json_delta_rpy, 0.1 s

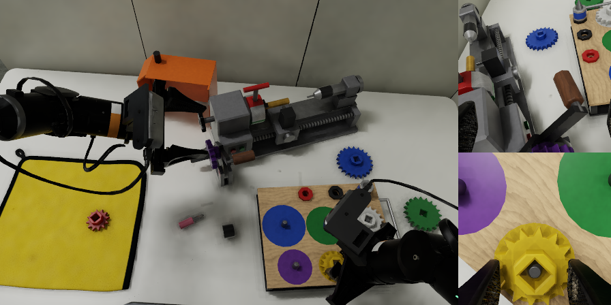R 161 -239 78, 18 22 -96, 77 -64 0, 41. L 340 19 208, 18 -90 -39, -98 -12 -19, 77. Camera 6 -54 708, 51 3 -86, 6 -100 0

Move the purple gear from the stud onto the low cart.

{"right": {"position": {"x": -1.1, "y": -3.1, "z": 14.6}, "rotation": {"roll": 0.2, "pitch": -0.2, "yaw": -0.1}, "grip": 0.42}, "left": {"position": {"x": 0.4, "y": 7.5, "z": -16.9}, "rotation": {"roll": 1.7, "pitch": 3.9, "yaw": 3.1}}}
